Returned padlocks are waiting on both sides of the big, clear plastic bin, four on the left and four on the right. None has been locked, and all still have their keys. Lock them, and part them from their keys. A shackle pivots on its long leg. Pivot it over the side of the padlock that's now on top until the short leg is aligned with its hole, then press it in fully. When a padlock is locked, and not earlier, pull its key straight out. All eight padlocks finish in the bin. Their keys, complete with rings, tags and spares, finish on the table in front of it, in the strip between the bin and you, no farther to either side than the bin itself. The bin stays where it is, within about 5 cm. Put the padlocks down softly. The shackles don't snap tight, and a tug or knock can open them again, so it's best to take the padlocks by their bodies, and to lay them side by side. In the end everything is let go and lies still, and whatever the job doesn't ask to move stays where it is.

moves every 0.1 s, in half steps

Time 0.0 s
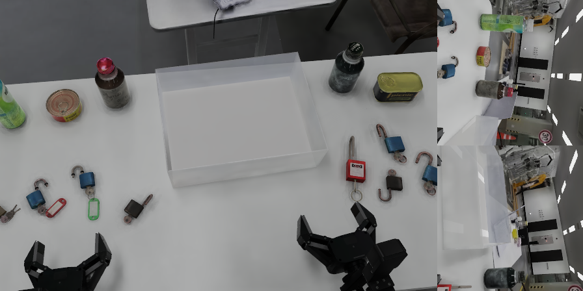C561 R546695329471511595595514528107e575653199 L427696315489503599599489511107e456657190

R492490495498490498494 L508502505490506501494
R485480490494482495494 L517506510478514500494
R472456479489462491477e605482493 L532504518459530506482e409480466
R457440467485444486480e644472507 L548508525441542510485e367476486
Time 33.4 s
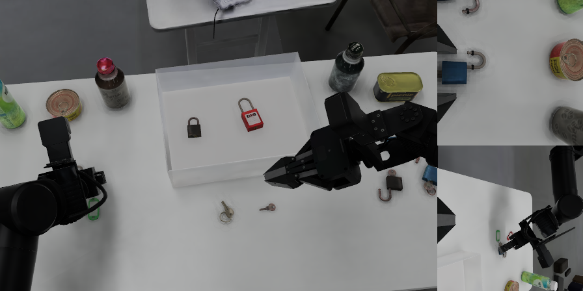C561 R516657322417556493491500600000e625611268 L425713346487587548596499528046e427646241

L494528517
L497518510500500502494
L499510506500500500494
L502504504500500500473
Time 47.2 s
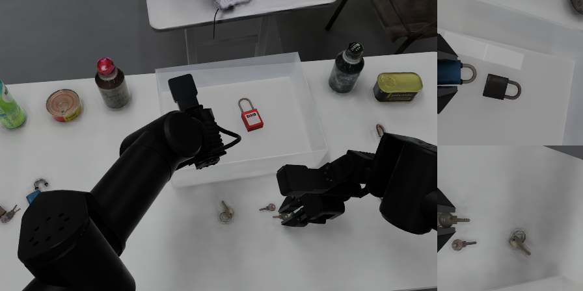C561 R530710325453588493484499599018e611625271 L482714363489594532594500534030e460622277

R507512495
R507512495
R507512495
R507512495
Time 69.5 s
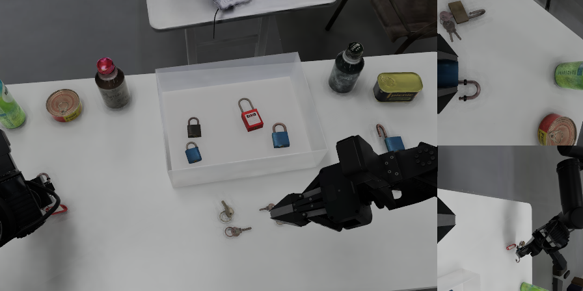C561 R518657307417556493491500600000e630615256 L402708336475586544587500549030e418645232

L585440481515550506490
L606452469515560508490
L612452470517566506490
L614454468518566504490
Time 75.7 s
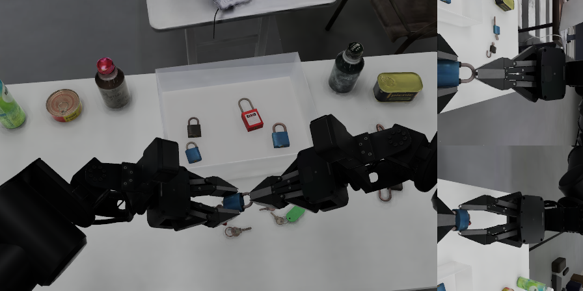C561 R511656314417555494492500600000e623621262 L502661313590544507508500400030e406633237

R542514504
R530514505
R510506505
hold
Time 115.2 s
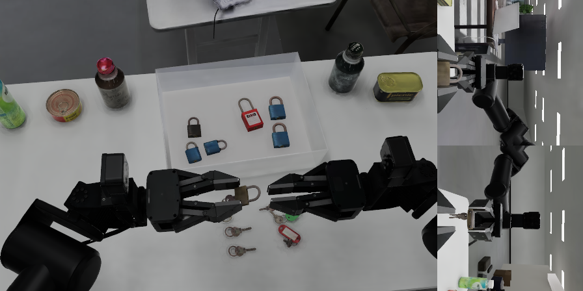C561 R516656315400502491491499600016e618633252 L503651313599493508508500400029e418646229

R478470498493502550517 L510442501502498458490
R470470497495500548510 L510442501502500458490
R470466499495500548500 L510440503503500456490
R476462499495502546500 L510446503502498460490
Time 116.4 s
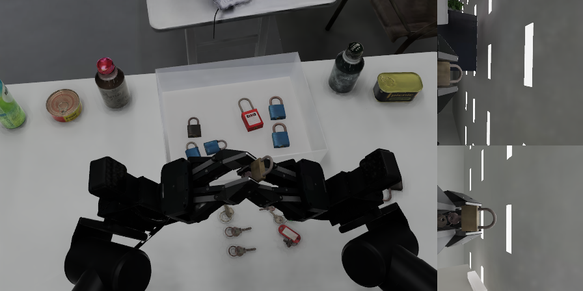C561 R505638314417445493492500600019e594649249 L507630314583445507508500400029e435654229

R492496497500500502484e491506493 Le487496505
R496500498500500500490 Le487494505
R498500498498500500491
R496500498498498500491
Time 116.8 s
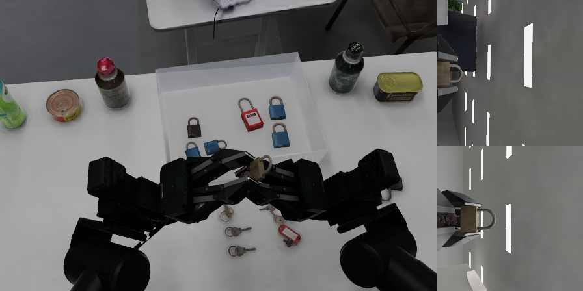C561 R505638314417445494492500600016e592650249 L507630314583445507509500400029e434654230

R494502497
R488516497
R480528498
R476534499
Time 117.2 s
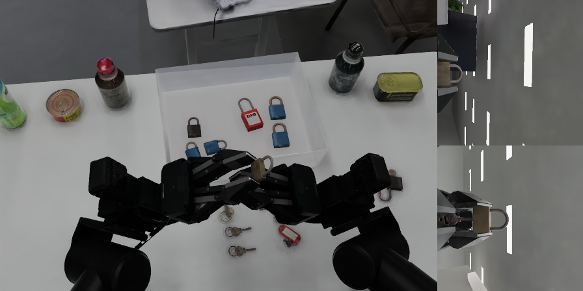C561 R502642313417445493492500600016e589651249 L507630314583445507508500400029e434654230

R474534499
R484532498 L495514512499492508490
R496528500500500498490 L489528525498486518490
R518546498503500476490 L477558550492470537490e452482495
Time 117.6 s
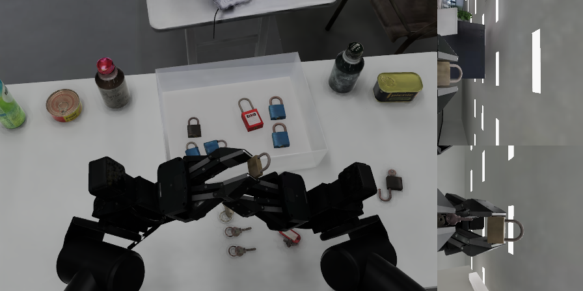C561 R500649313415448492491500600016e587651249 L506635318587454516518499402029e431652229

R537564496503500456490 L466582573488456553490
R567576491505498434490 L460592576482454558490
R578578484509496420490 L459594580476452556490
R588576483511496415490 L457594580470452555490
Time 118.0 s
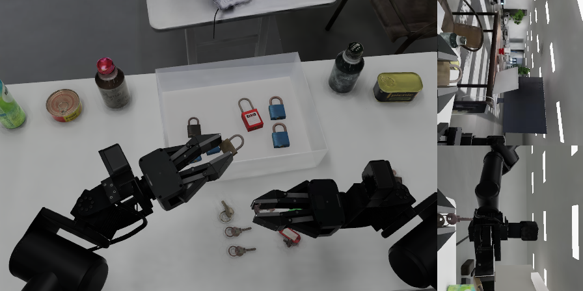C561 R513666311401496490490500600016e610640249 L497656336585498553553498415029e420648228

R586572483511494417490 L459592578466452553490
R586570483511494417490 L463584579463454548490
R586568485511494417490 L465584581457454544490
R586566485513494417490 L473578584458456536490
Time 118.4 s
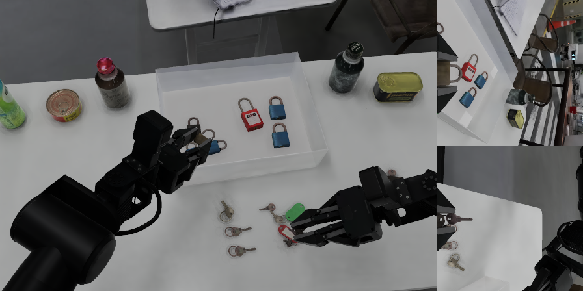C561 R532683308419557489487501599016e628623251 L487678353553545572581500441029e422645237

R584566487513496417490 L481576586459458528490e592500596
R554564488511496435490 L505578589470472517490e598492595
R525564489509496451490 L526576591485484506490
R485572486505496474490 L531582582494492503490
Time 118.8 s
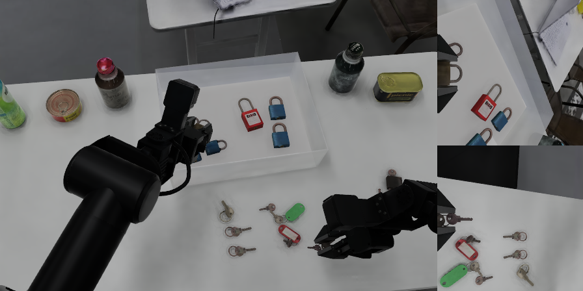C561 R542698306452588493485499599016e628619255 L487696371533564570591500457029e440643255

R455570489501498494490 L538580573
R458564494 L530564554
R466554494 L524548537
R480534496 L514528524
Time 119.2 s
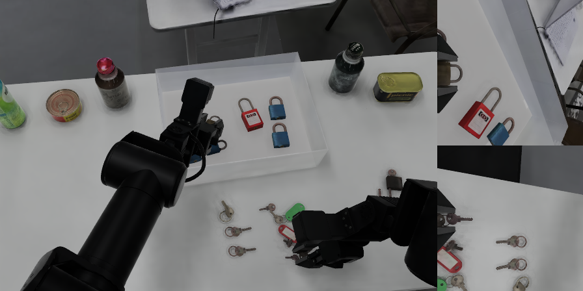C561 R535709305453588493484500599016e621627257 L492709381533564570591499458029e456634267

R490520497 L509512511
R498508500 L499500508
L498498504
hold
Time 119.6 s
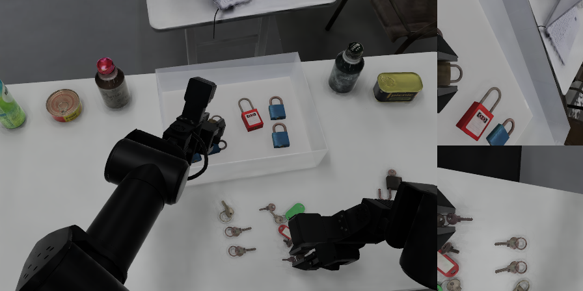C561 R534711304454588493484500599016e620628257 L493710382532564570591500458029e459630271

hold
hold
R494510499 L502500500500500500514
R488520501 L502500500500500500509
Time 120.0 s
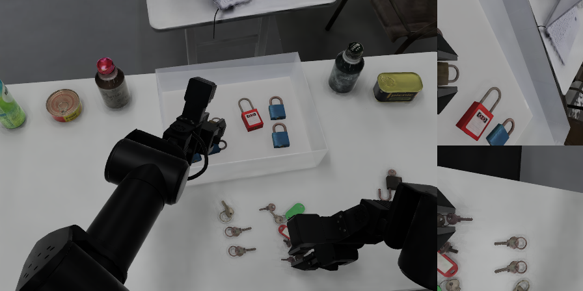C561 R533712304454588493485500599016e620629257 L493710382532564570591500458034e458630271

R488522499 L499490494500502500506
R490518497 L495482487
R494510499500500500516 L481462468
R498504500500500500516 L477444449
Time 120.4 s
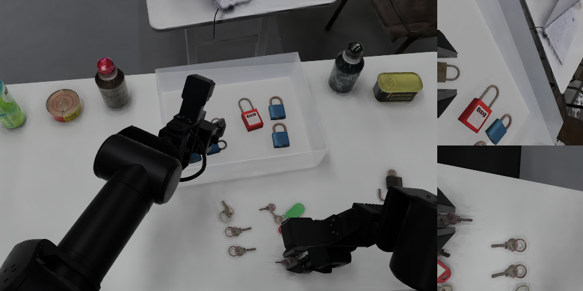C561 R531715304454588493484500599023e618630258 L491703378532564569591500458037e445634266

R502490500500500500512 L467426432
R504478500 L464420420e384506441
R513456507500506500500 L472420408502518498492e383488443
R520440516500512498500 L482424402504536500492
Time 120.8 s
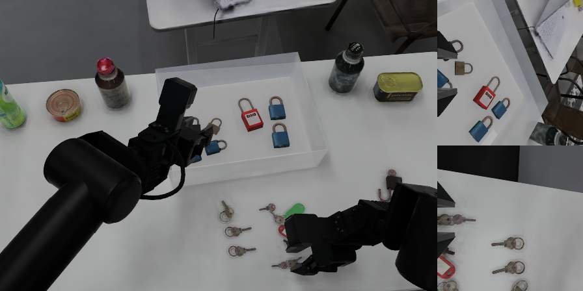C561 R533709304454589494487501599030e620628257 L486686362539563567586500449033e422634254

R545450535502534496500 L493432393502554498481
R563466549502554496500 L504434388504568496485
R581486553499568494507 L504432392506572499481
R584492557499576494507 L506432392504572496488
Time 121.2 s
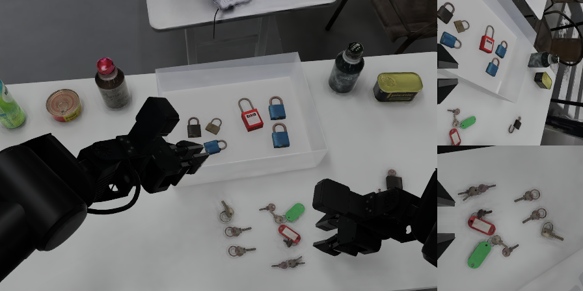C561 R547704315459590513530499595034e624627252 L488671338570559540550499414009e404624247

R586494558497578494508 L506430402504568496487
R585494555494578495505 L508432410502566496494
R586496560494578497506 L509448439502546496500
R586498560494578497500 L506468466502526498500e496494500
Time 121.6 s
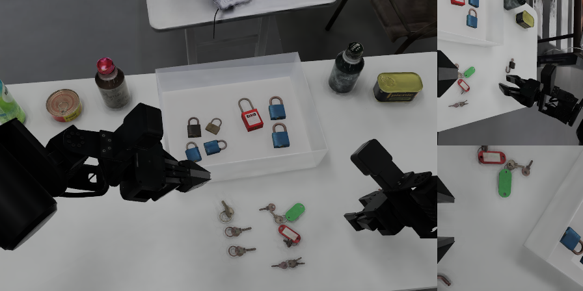C561 R566703327477593529577498564041e617637247 L490658322582556510512500401000e398617245

R586498560494580499506 L504488480500514500500e502504500
R580496559494580501505 L502496496
R580496559494578503506 L502502496
R595494567494582501500
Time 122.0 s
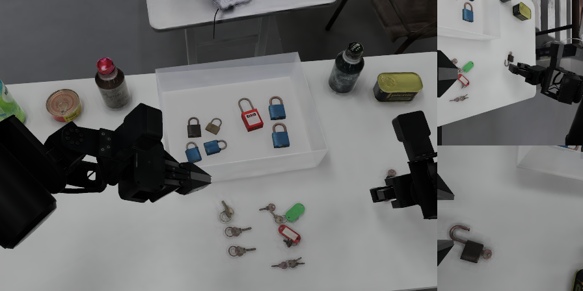C561 R580703336494594533597498524047e606644249 L491657321582556507508500400000e398617245

R574512556494566503500
R538528540495542508500
R516526522498520502500e511488511
R503520508e530484501
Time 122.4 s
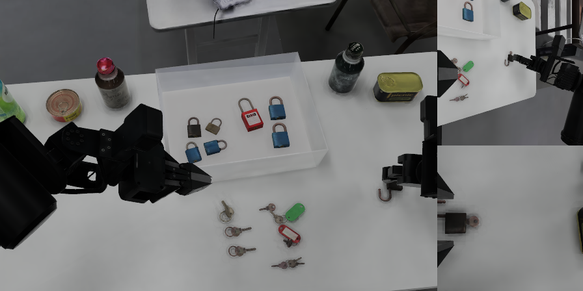C561 R590707345503595531599500489049e600644255 L491657320582556507508500400000e398617245

R508516499
R502506498
hold
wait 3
R499516506
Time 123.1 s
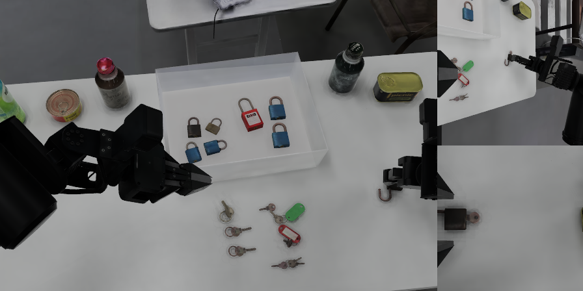C561 R591709345504595530599500489049e602643255 L491657320582556507508500400000e398617245

R501534512502502502500
R501538508
R503534506
R501522506498500498493e511488511
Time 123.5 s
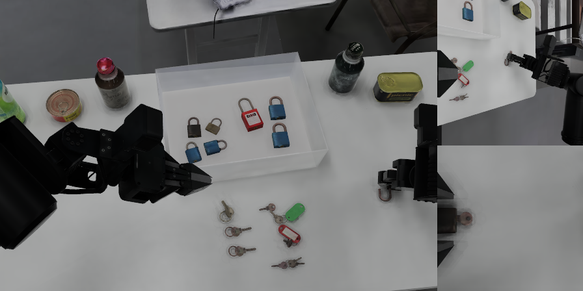C561 R591716347503595531599501488048e602642256 L491657320582556507508500400000e398617245

R502512504498500498493e511490507
R506504503500500498472
R502502500500500500475
R500502500500500500484
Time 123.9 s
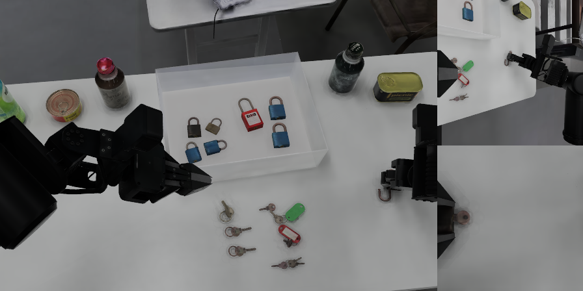C561 R591717348503595531599500488031e604641257 L491657320582556507508500400000e398617245

R500502500500500500489
R500486498500500500489
R502470498500500498489
R491458487502516500490
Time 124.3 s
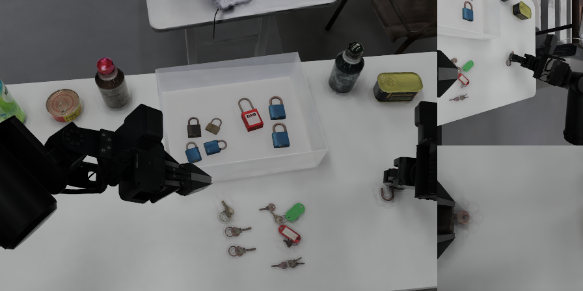C561 R592713347506595530599499485031e602643255 L491657320582556507508500400000e398617245

R481454472502534502490e472534461
R462480442500558504490e435558427
R460500425500578502490
R443518411499580506490
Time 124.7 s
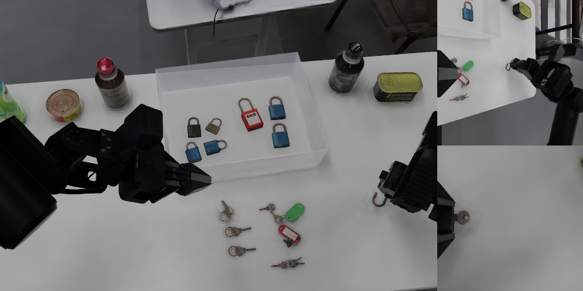C561 R586709336519595525582499442031e589653243 L491657320582556507508500400000e398617245

R451518414500578504490
R462530442500552504490e454516441
R473544467500528504490e499504468
R496536483500510498490
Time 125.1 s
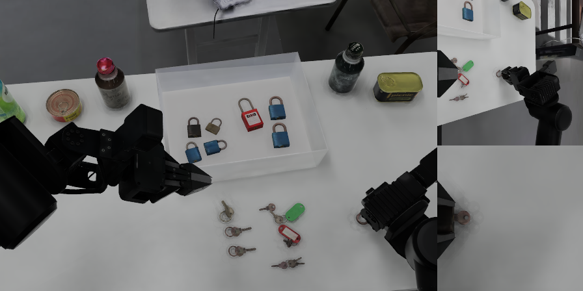C561 R580714327525595518558500418031e578657232 L491657320582556507508500400000e398617245

R495524491
R500510498500500500515
R500504498498500500515e538494504
R498490498500500500511e548492505
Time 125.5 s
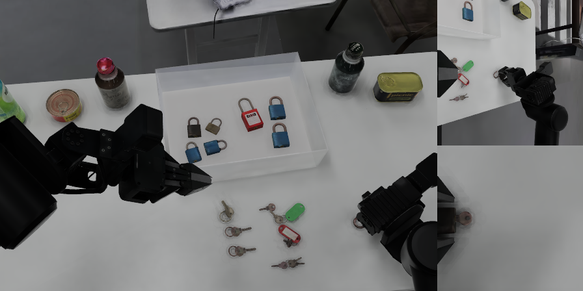C561 R579717325525595517557500418043e582656231 L491657320582556507508500400000e398617245

R502478498
R492460497500486498500
R492448495502476498500
R502458502507446495500e593474498
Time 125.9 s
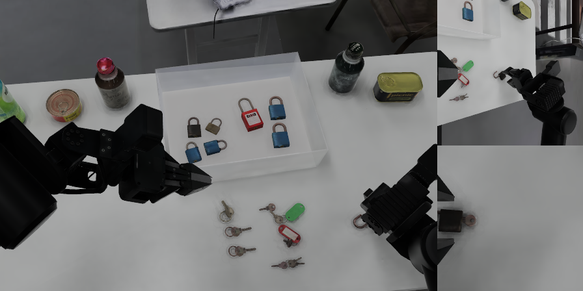C561 R577709325522595523569501428044e590654231 L491657320582556507508500400000e398617245

R508476505507420493500e628456508
R520486504509408489500
R515488506511404493500
R518488504511402493505
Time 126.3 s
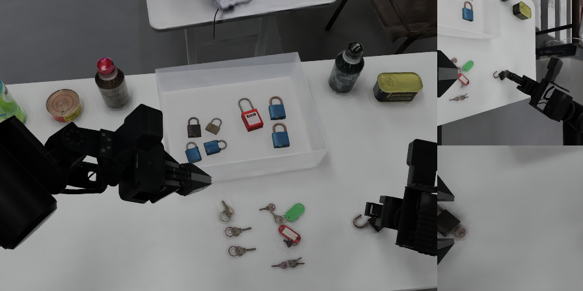C561 R578706327502592540599502489045e615642234 L491657320582556507508500400000e398617245

R517486508513408493505
R514490503507446495500
R510494501504450498500
R500498500502454500500
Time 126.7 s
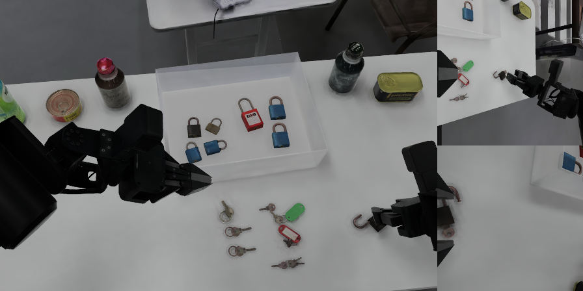C561 R580705328484590541594501535048e628628239 L491657320582556507508500400000e398617245

R512494505506446497500
R500496502504452500500
R508500499502444498500
R500502500502454502500
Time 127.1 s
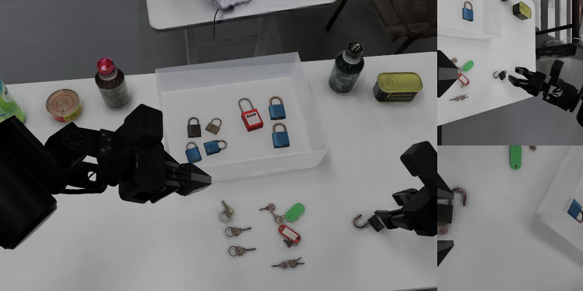C561 R580704328468588535574501568048e634619243 L491657320582556507508500400000e398617245

R512506499502442498500
R504510498502412500500
R512514501500404500500
R510514503500404500500
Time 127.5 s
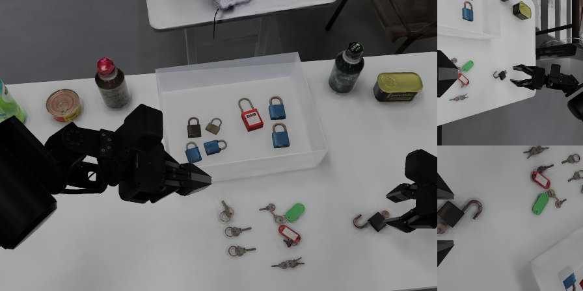C561 R581706327452587508517501598048e632617250 L491657320582556507508500400000e398617245

R507514509502406502500
R505512511502410502500
R504510515502420502500
R500502516502450502500
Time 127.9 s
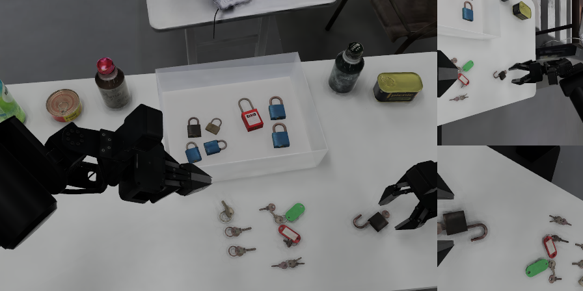C561 R582709326455586478457500590048e618624265 L491657320582556507508500400000e398617245

R498500516502470500500
R503502506500470500500
R497500508500482500500
R495498510
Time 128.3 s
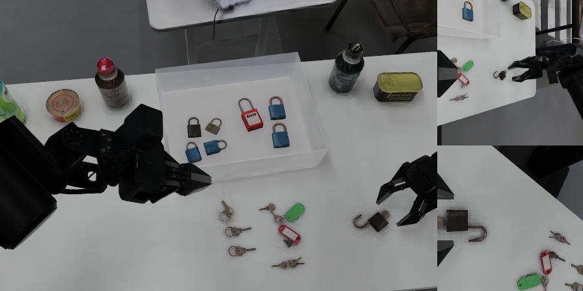C561 R582709327459586471443500582048e607624275 L491657320582556507508500400000e398617245

R500498502
hold
hold
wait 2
R490516495
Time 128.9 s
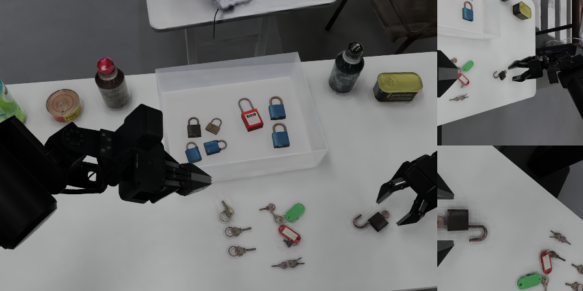C561 R582709328459587472443500582048e607624275 L491657320582556507508500400000e398617245

R485532490500498500500
R481536486
R483530492
R490518495500500500493
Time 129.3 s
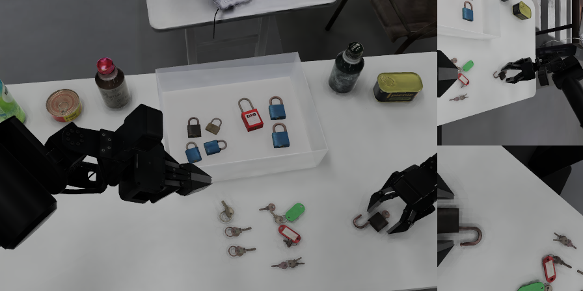C561 R579716325459587471442500581048e602626276 L491657320582556507508500400000e398617245

R494508497500500500493
R498502500500500500472
R498502500500500500476
R498502500500500500485
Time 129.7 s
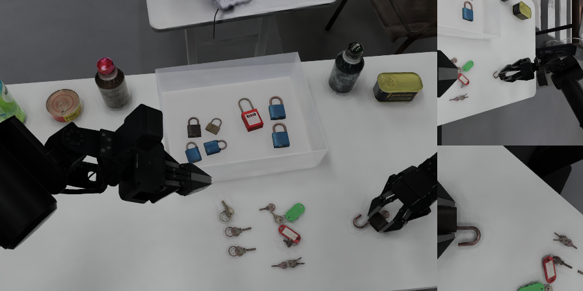C561 R579716325459587471442500581031e601627277 L491657320582556507508500400000e398617245

R498502500500500500489
R498490500500500500489
R500478500500500500489
R490450497500502504490
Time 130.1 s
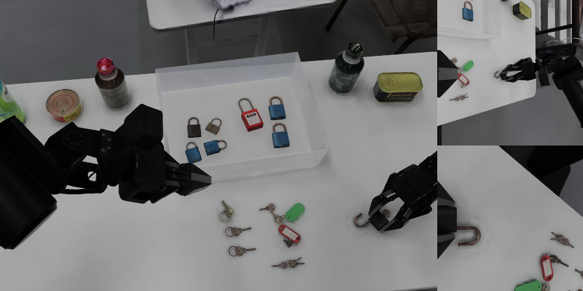C561 R578715325459587471442500581031e605626274 L491657320582556507508500400000e398617245

R476430495497504506490
R445424488495510512490
R417426485490516517490
R400430479490516521490
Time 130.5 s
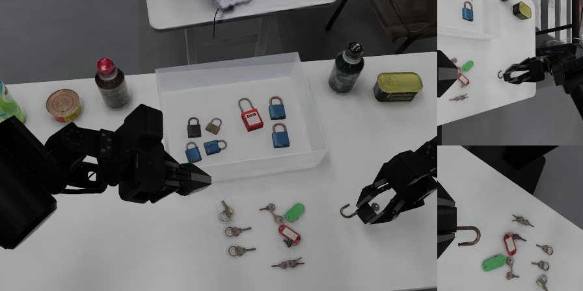C561 R565698323448580471451500587031e618623265 L491657320582556507508500400000e398617245

R396430479489518523490
R394428479489520523490e515510469
R395428481491522523490e511512473
R391428480493522525490
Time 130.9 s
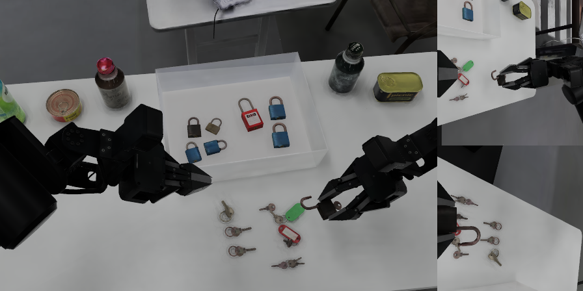C561 R545686320433570475465500594031e621624260 L491657320582556507508500400000e398617245

R396430479493520523490
R394428479493520525490
R394426479495520526490
R396430479495518524490
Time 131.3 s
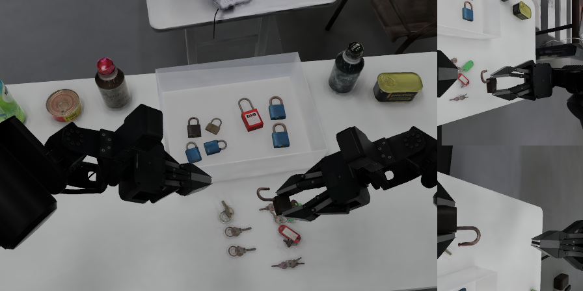C561 R523672317418556485482500598031e621627257 L491657320582556507508500400000e398617245

R402432479497516524490
R429450484498512518490
R455466489499508512490
R480482498499504506490e489514493
